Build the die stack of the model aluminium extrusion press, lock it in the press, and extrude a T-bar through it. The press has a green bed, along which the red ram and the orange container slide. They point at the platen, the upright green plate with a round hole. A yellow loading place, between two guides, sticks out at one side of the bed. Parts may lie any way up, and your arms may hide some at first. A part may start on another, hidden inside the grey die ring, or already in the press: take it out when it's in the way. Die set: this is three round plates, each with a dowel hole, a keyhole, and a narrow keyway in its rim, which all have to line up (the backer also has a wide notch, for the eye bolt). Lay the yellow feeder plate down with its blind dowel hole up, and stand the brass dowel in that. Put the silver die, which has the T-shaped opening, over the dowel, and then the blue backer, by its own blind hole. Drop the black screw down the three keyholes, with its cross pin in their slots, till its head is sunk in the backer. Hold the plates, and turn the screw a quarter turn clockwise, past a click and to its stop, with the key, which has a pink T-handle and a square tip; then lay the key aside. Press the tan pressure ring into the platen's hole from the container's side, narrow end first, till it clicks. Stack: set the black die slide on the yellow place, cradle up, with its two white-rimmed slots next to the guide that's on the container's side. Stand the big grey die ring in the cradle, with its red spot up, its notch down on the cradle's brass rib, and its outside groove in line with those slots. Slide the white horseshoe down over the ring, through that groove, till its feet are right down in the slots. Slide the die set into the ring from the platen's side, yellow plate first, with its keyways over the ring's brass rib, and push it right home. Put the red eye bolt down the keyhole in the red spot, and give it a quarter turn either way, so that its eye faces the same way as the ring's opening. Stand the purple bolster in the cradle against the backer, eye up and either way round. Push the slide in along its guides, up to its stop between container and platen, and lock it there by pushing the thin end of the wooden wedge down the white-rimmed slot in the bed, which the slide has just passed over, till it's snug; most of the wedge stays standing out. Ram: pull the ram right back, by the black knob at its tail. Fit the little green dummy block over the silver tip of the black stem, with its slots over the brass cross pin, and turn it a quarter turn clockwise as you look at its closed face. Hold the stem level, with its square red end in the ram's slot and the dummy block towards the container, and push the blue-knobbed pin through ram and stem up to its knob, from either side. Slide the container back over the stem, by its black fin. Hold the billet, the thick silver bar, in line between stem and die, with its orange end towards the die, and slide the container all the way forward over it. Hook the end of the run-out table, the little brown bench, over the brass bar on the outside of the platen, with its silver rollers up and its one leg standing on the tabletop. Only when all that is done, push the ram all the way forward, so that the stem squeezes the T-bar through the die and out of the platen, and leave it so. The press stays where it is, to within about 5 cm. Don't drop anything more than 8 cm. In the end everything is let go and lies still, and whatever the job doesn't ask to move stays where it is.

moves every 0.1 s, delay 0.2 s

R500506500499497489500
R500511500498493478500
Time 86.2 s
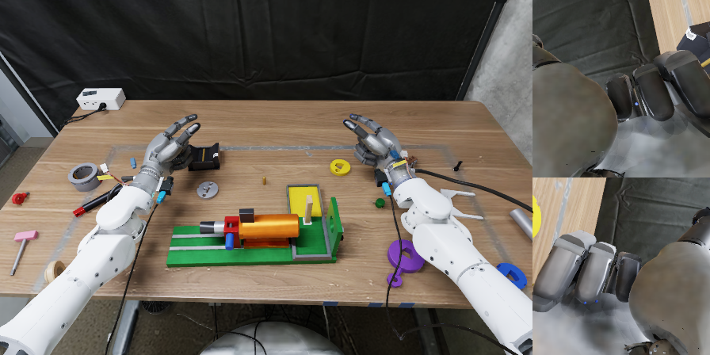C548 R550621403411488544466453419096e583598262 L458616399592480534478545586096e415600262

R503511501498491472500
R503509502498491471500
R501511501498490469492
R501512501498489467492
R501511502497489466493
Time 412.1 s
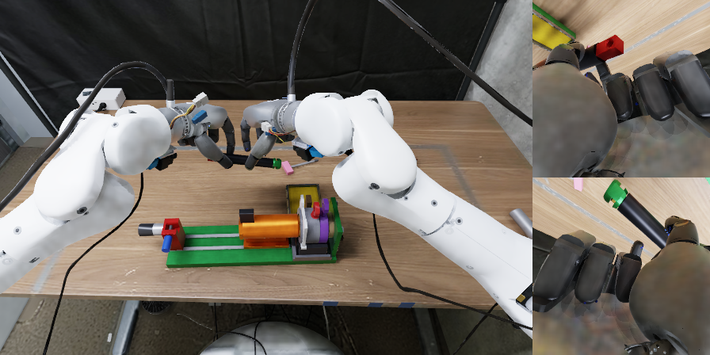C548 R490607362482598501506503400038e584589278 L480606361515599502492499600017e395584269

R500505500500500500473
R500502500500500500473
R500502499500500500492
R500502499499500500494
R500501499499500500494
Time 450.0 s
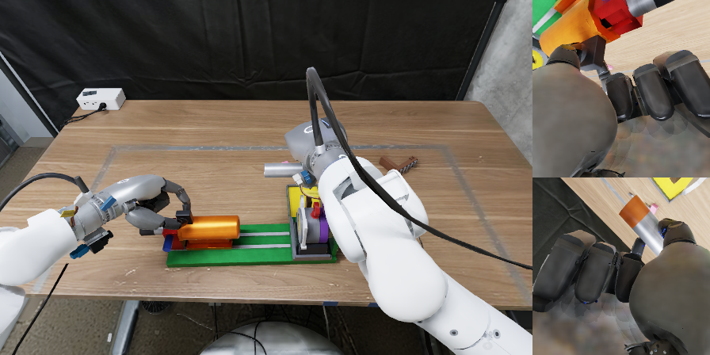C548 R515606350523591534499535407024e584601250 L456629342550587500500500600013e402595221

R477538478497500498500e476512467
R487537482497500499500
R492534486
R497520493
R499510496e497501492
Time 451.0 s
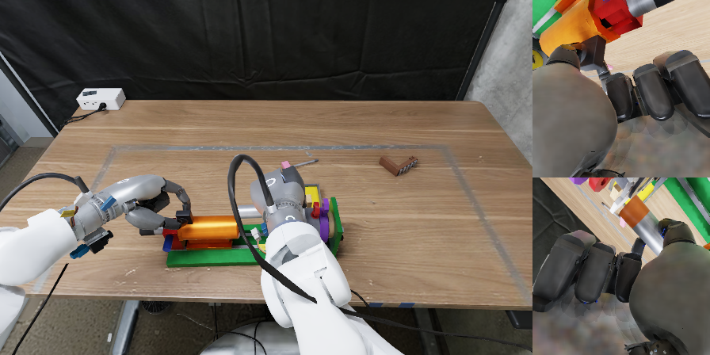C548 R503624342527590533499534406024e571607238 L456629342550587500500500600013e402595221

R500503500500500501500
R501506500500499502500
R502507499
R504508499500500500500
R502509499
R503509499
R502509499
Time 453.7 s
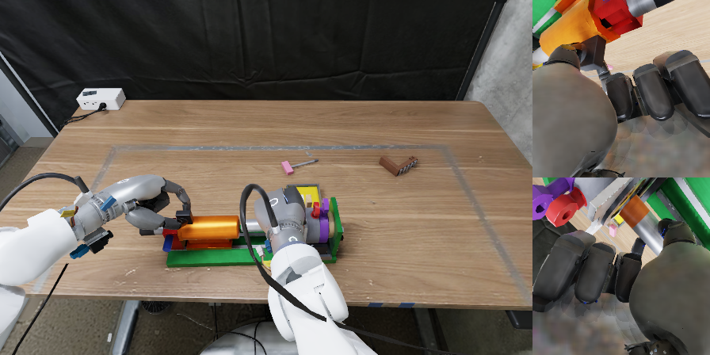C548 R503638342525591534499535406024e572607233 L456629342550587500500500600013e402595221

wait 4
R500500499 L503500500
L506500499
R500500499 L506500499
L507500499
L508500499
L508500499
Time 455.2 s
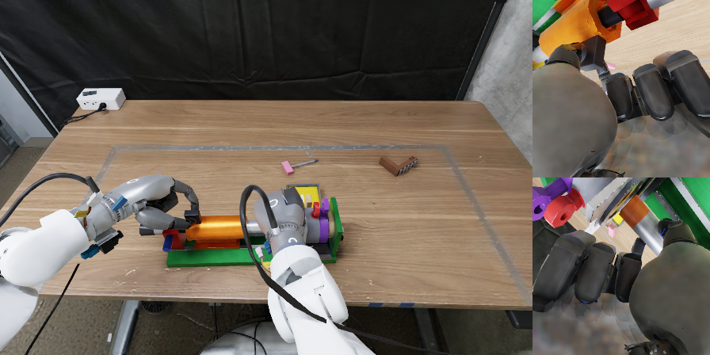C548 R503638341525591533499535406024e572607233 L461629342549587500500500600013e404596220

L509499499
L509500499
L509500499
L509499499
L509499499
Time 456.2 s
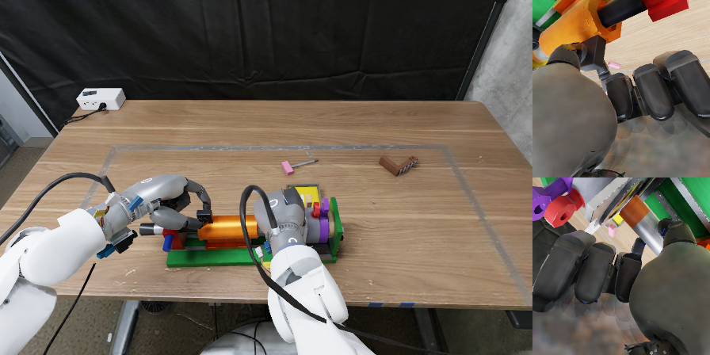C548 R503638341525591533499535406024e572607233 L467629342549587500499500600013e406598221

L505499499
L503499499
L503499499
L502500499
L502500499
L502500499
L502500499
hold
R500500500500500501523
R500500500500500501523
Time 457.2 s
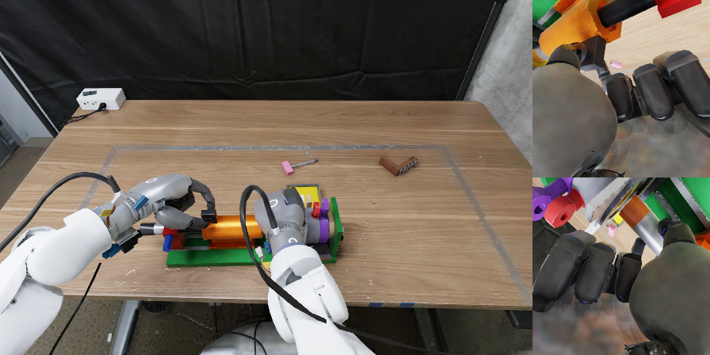C548 R503638341525591533499535406024e572607233 L469629342550587500500500600013e407598221

R501500500500500500511
hold
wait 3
R498490498
R497480495
R498468498500501501500
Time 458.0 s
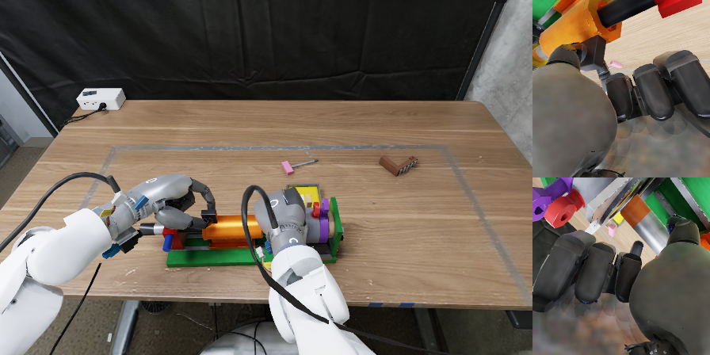C548 R503638341525591533499535406041e572607233 L469629342550587500500500600013e407598221

R500462501500502502500
R512459514501505505500
R523461523500508506500
R536467533500512507500
R542472538500514509500e489501512
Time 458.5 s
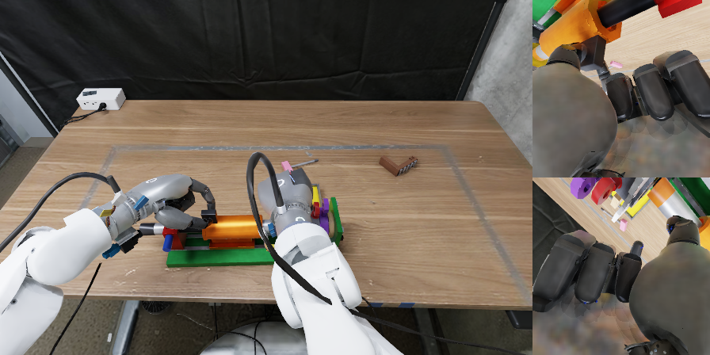C548 R507624342524592530493533406041e572607236 L469629342550587500500500600013e407598221

R548481541499516509496e487502511
R550488540498517510500
R551495540498517510500
R551496542499517509500
R550502542498516509500
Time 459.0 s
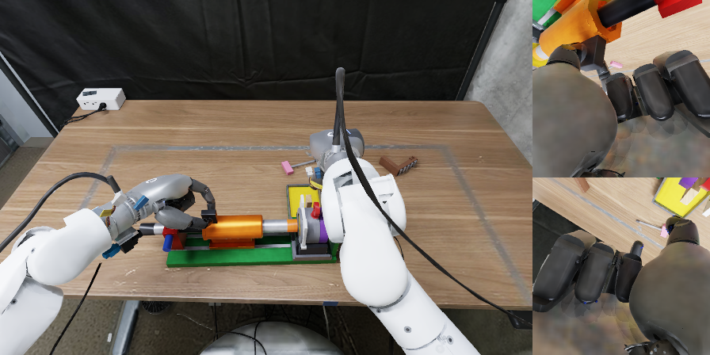C548 R529615359517596523466527410039e569607244 L469629342550587500500500600013e407598221

R550504541498516509500e486497523
R551508541499516509500e485496523
R547513540499516510500
R548519538498516509495
R546520538498515509495
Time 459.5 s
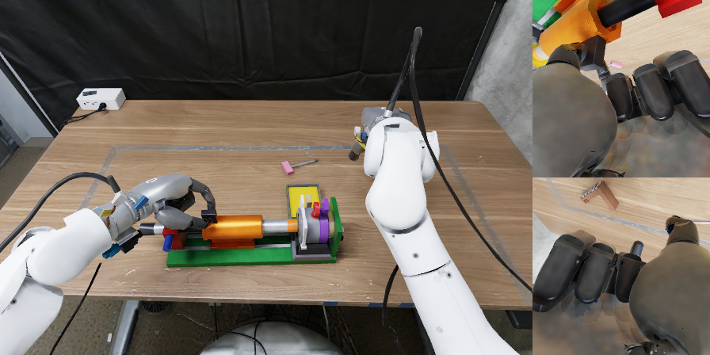C548 R554618378507598516440517422039e565605255 L469629342550587500500500600013e407598221

R543524536498514508500
R541526534498514508500
R533530529498512507500
R528532526499510506500
R518534518499507505500
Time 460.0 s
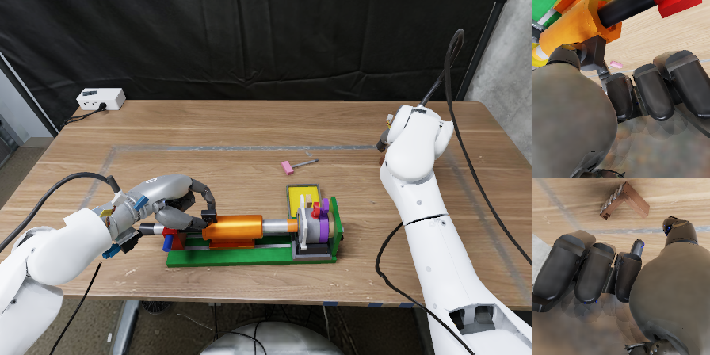C548 R577631395497599513421505439034e562601268 L469629342550587500500500600013e407598221

R513535513498505504500
R504521506499502502500
R499507502
R496500502
R495500501
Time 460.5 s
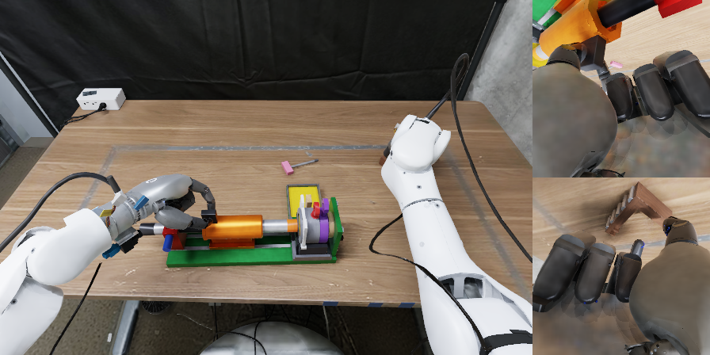C548 R586644401493599512415500447034e560597276 L469629342550587500500500600013e407598221

R495501501
R495501501
R497500501
hold
hold
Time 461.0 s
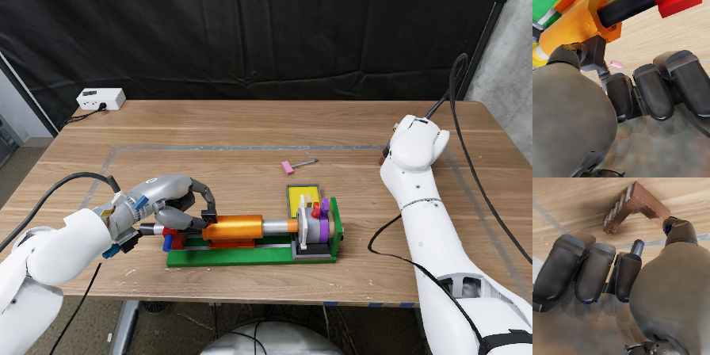C548 R585645402493599512415500447034e560597276 L469629342550587500500500600013e407598221

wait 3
L504500500
L507500500
L507500500
L506500500
L507500500
L507500500
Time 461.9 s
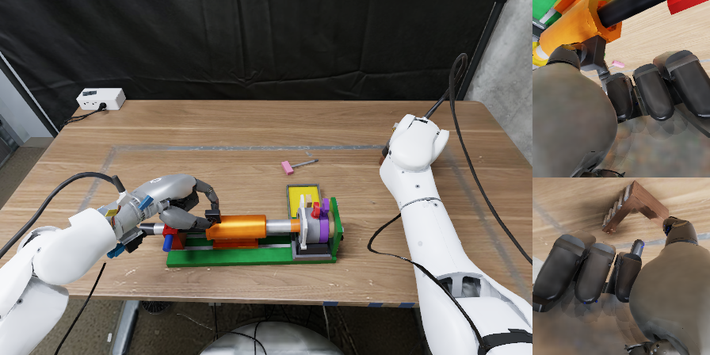C548 R585644402493599512415500447034e559597276 L471629342550587500500500600013e408599222

L507500500
L507500500
L506500500
L506500500
L507500500
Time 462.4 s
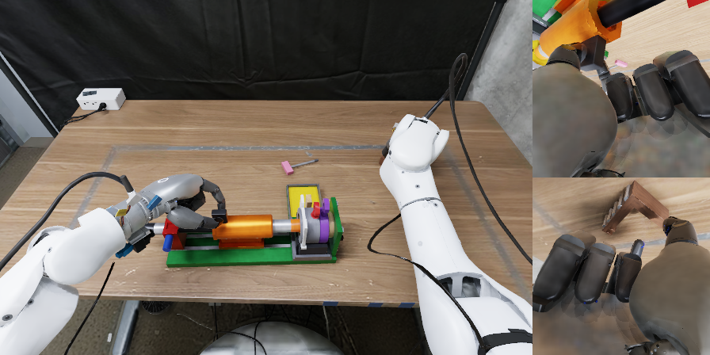C548 R585644402493599512415500447034e559597276 L475629342550587500500500600013e409600222

L506500500
L506500500
L507500500
L507500500
L506500500
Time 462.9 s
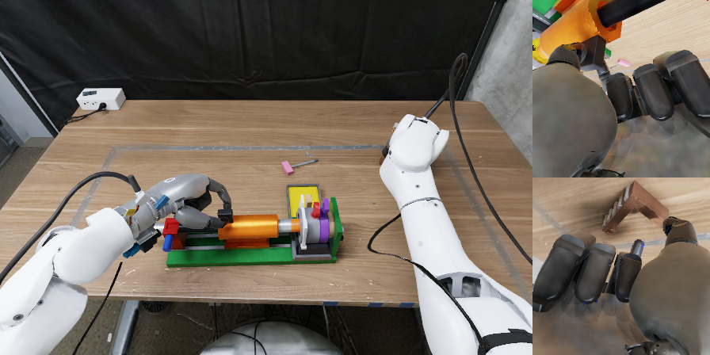C548 R585644402493599512415500447034e559597276 L478629342550587500500500600013e410600223

L507500500
L506500500
L506500500
L507500500
L507500500
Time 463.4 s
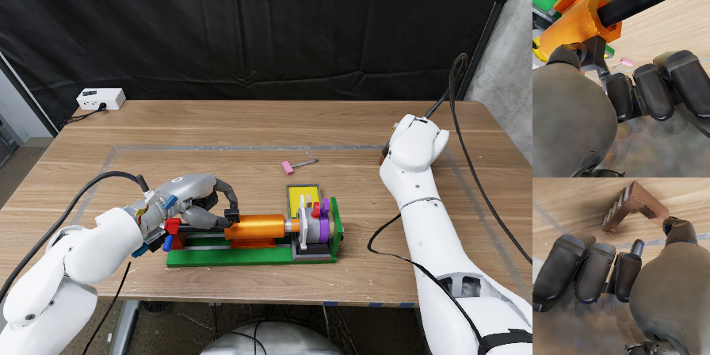C548 R585644402493599512415500447034e559597276 L481629342550587500500500600013e412601223

L506500500
L507500500
L506500500
L506500500
L507500500
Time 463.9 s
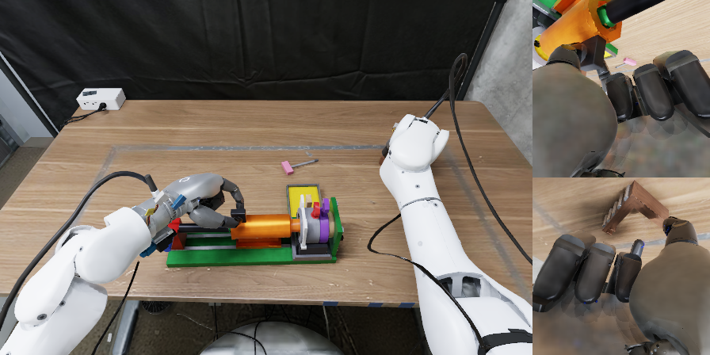C548 R585644402493599512415500447034e559597276 L484629342550587500500500600013e413602224

L507500500
L506500500
L507500500
L505500500
L503500500
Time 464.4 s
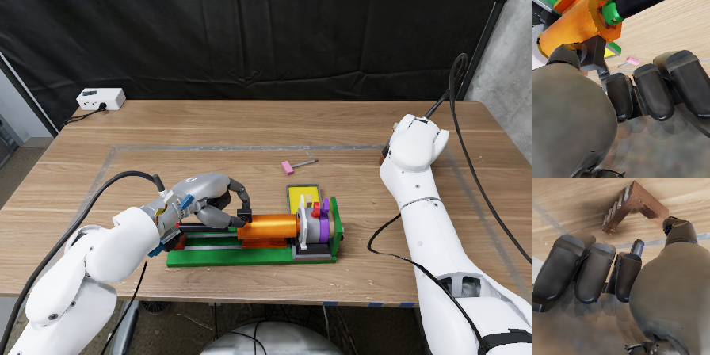C548 R585644402493599512415500447034e559597276 L488629342550587500500500600013e415603224

L503500500
L504500500
L500500500
hold
hold
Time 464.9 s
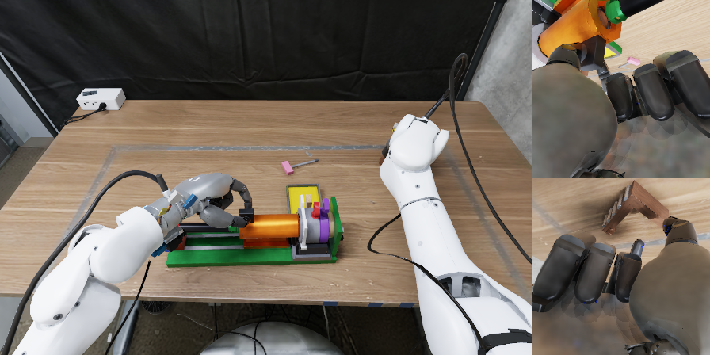C548 R585644402493599512415500447034e559597276 L488629342549587500500500600013e415603225

hold
L501500500
hold
L502500500
L503500500
L503500500
L503500500
L503500500
L503500500
L503500500
L503500500
L503500500
L503500500
R501511498 L503500500500500500519
R503522496 L503500500500500500519
R504527494 L502500500500500500510
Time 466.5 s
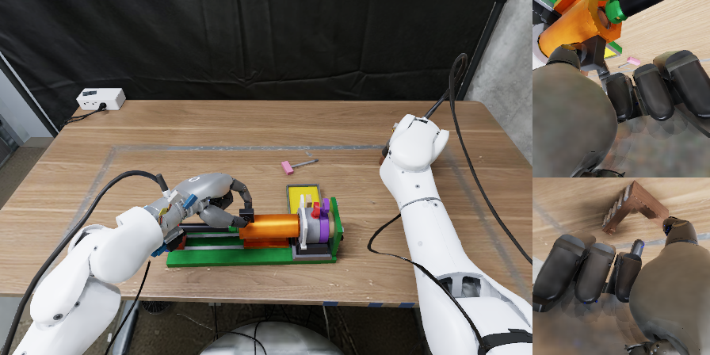C548 R585645402493599512415500447034e559597276 L489629342549587500500500600015e415603225

R505525493499502500500 L497501502
R503519495 L495495502
R502516496 L493489501
R503509497 L496491501
R502504498499500500473 L496493501
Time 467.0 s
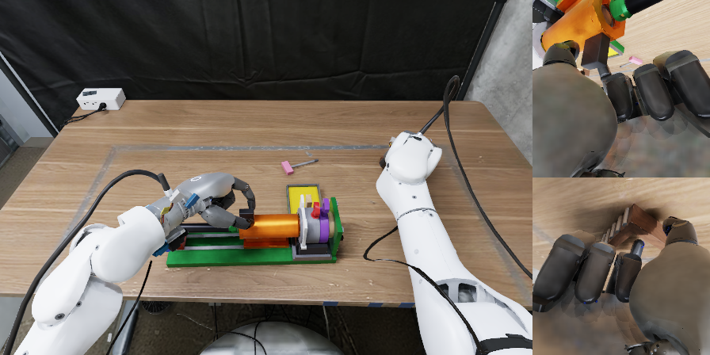C548 R586654401493599513415500447034e558598275 L489627342550587500500500600026e416603225

R502501499500500500473 L496493500
R502500500500500500495 L495491501
R503500500 L496493500
R503500500 L496493500
R503500500 L496493500
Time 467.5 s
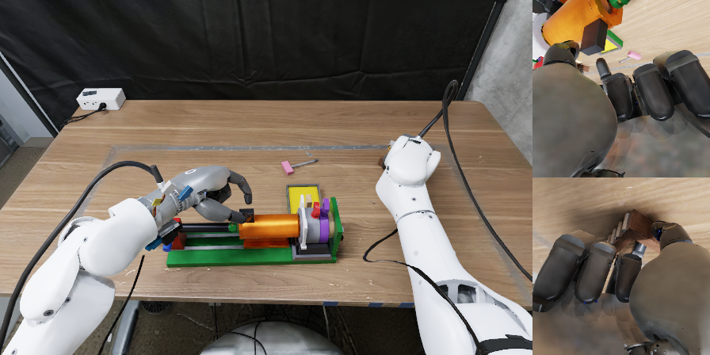C548 R586656400492599512415500447010e558598275 L488623342550587500500500600026e415603225

R502500499 L496494501
R502500499 L497497501
hold
hold
hold
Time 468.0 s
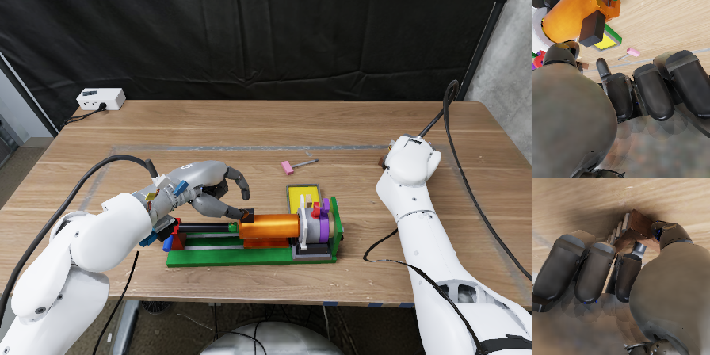C548 R586656400492599512415500447010e558598275 L487620342550587500500500600026e415603226

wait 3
R500495500
R500490500
R500481502
R499476502
R499482502
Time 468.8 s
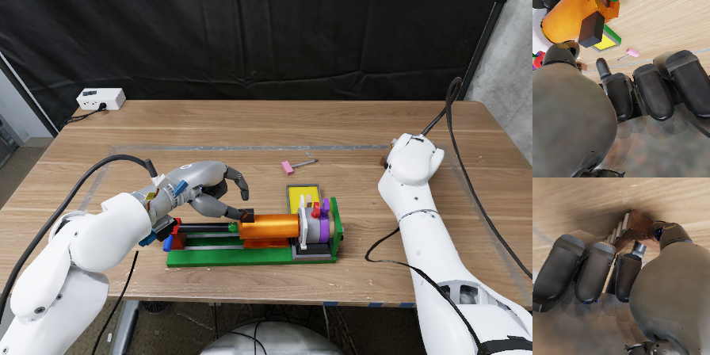C548 R586654400492599511415499448010e559598274 L486620342549587500500500600026e414603226

R500492502
hold
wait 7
R496499493502493493500 L479502499
R492499485505485486500 L458505499500500502500
R489504475505481482500 L441511500500498504506
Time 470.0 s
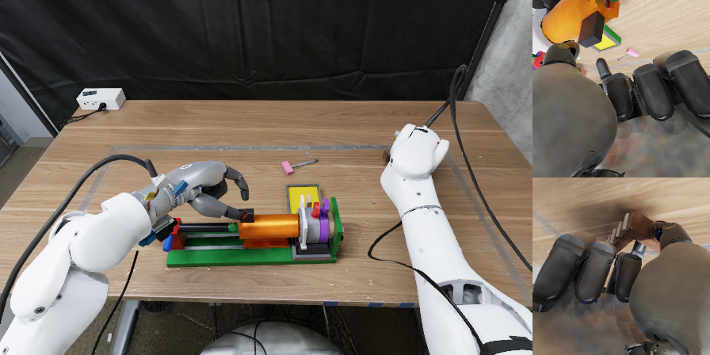C548 R586648400494599513416502446010e560599272 L486620342550587500501500600026e413602225

R489508470504481480500 L438511499499499504506
R488507469505479478500 L435512499499499504507
R487506468506477477500 L433512500500498504505
R488507465506476476500 L436512499499498504506
R488508464506476476500 L439512498499499504505e478482497
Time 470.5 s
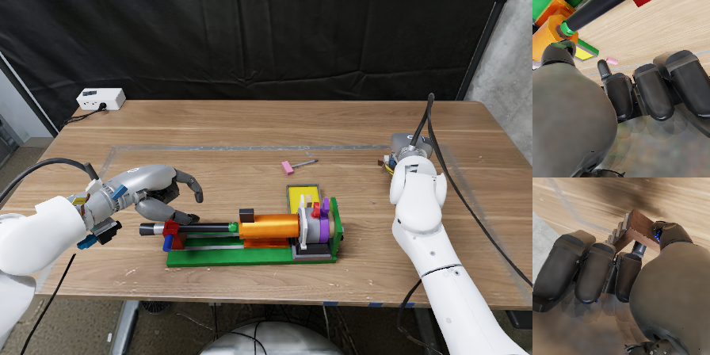C548 R581646391521594527444534424010e569605252 L459623342547588500501499600034e403596221

R487508464506475475500 L444510499500499503500
R487508465506475475500 L448510499499499503500
R488507465506475475500 L469507499
R489506466506476475500 L488503500
R489505466506476475500
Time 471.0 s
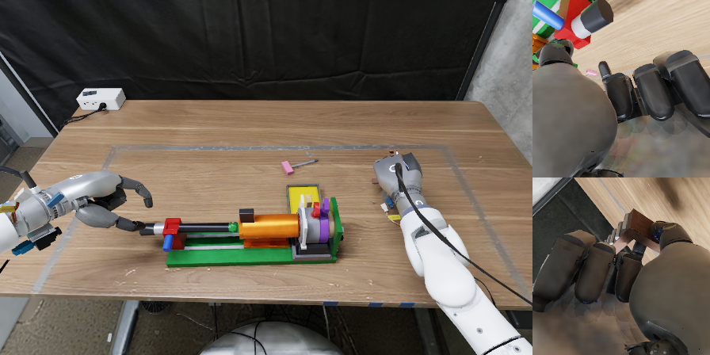C548 R573645377542574553501558419010e587602232 L433626342543590500500500600039e395589221

R488505467506476475500e537473488
R489505468506475475500e536471493
R489504469506475475500
R491503470506477475500
R491502471507477476500
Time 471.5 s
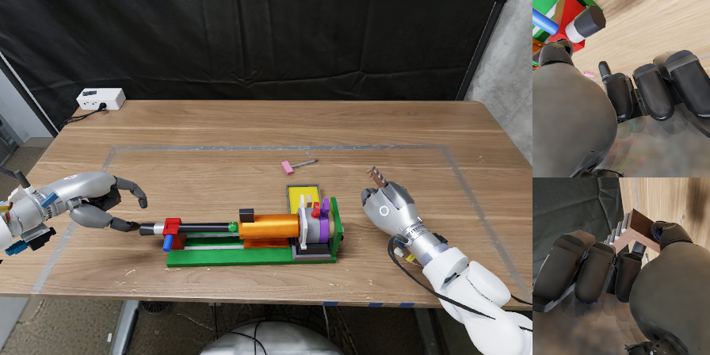C548 R566645362539546580560554440010e604590224 L432627342542591500499500600039e394589221

R490501473506478479500
R492502475506480479500
R493501478506482481500
R492500480505483483500
R493499482505484484500
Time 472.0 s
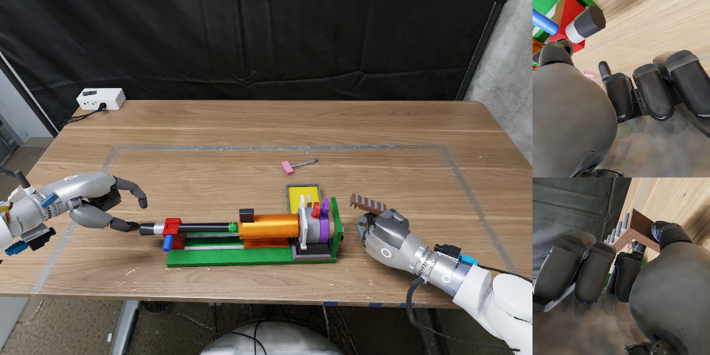C548 R560646349518523596593527476010e614578225 L432627342542591500499500600039e394589221

R493498483505485485500
R497498491503492492500
R499498498501498498500
hold
hold
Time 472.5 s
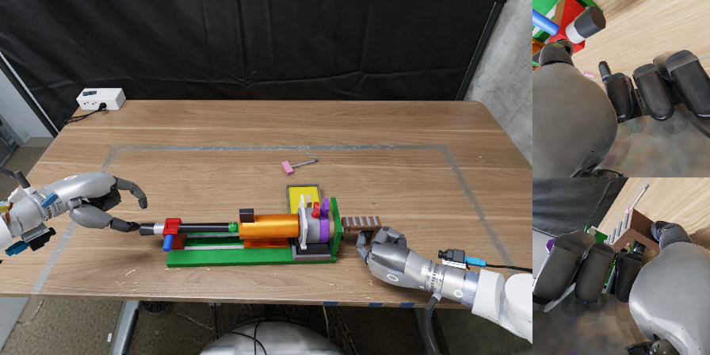C548 R557646342501515599600506498010e619570227 L432627342542591500499500600039e394589221

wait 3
R498501501500500499500
R496503500500499498500
R496502500
R495502501
R494503501500500499500
R494502501
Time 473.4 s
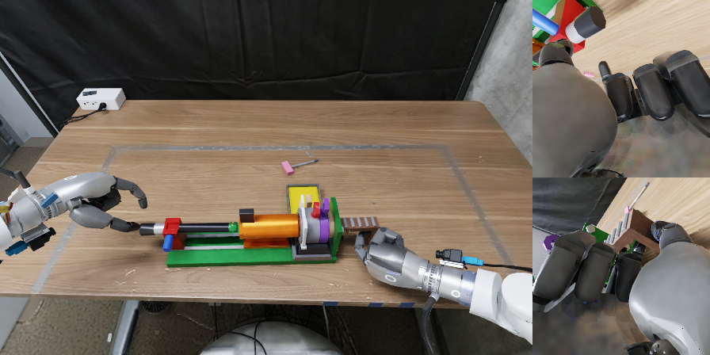C548 R556646342500515599600503499010e619570227 L432627342542591500499500600039e394589221

R496500500e497506495
R498500500e497505495
hold
hold
hold
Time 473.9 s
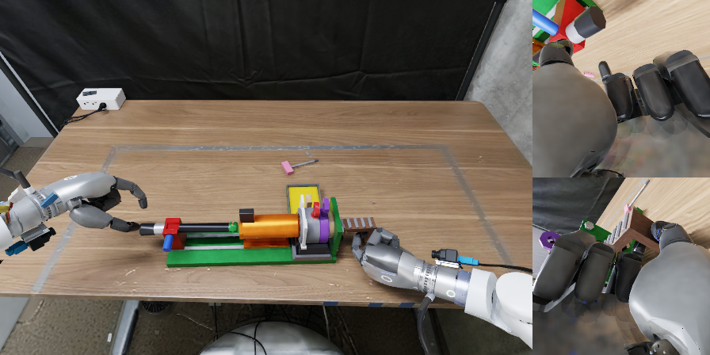C548 R555647342500514599600502500010e619572227 L432627342542591500499500600039e394589221

R499502500
R500504500
R500505500
R500504500
R499503500
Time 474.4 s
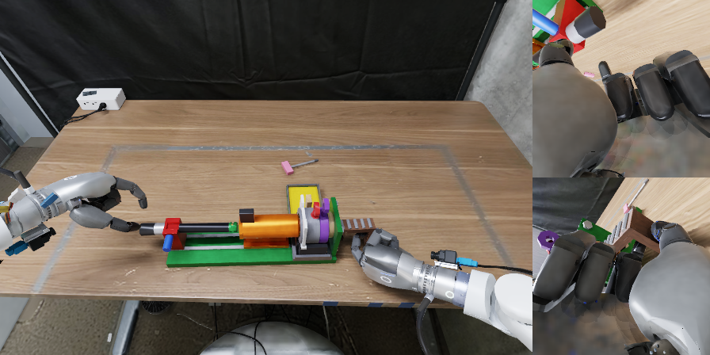C548 R555648342500515599600503499010e618573226 L432627342542591500499500600039e394589221

R499503501
R500504500
R501505500
R501505500
R501506500
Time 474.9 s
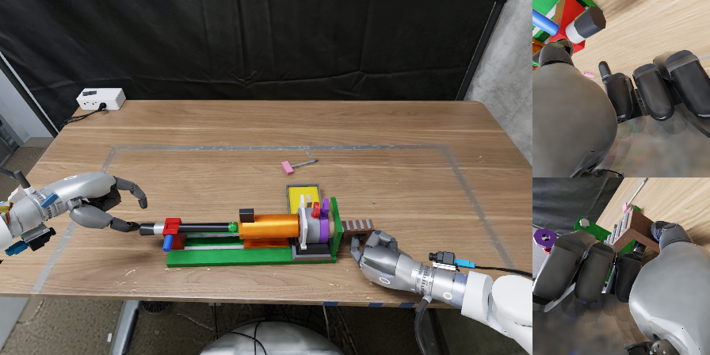C548 R554649342500514599600503500010e617574226 L432627342542591500499500600039e394589221

R501506500499500501500
R501506500
R501506500500501501500
R501506500500501502500
R501504500
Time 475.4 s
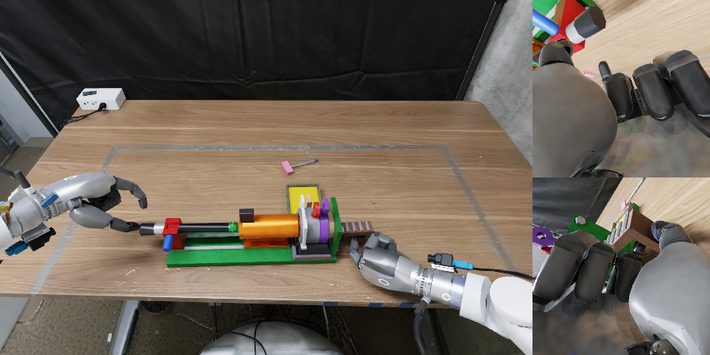C548 R554651342500515599600504500010e616576226 L432627342542591500499500600039e394589221

R501503500
R501503500
R501503500
R500500500
hold
R501500499
R502499499
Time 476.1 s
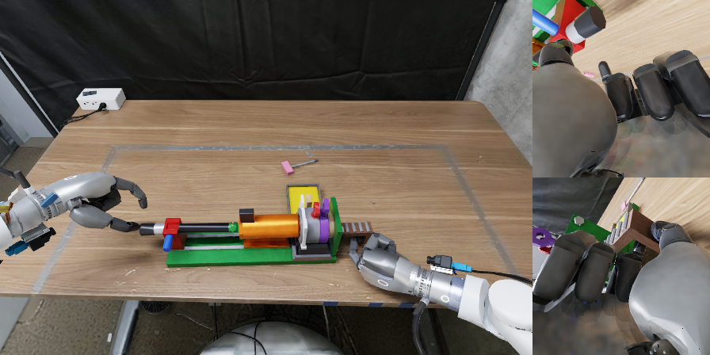C548 R554652342500514599600506499010e615577226 L432627342542591500499500600039e394589221

R501500499
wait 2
R501501499
R502502499
R501502500
R501502500
R501502500
R501502500
R501502500
R501502499
R501502499
R501502500
R501502500500500500523
R501502500500500500523
